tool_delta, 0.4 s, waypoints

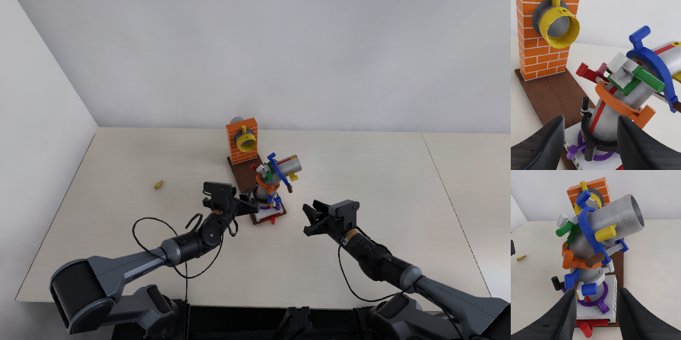R 157 727 376, -54 29 79, 84 30 46, 31. L -45 725 424, 34 43 83, 93 -25 -25, 39. Camera 929, 0 82 57, 100 0 0

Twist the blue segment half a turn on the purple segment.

R465469551503494500495 L524458511504496471511
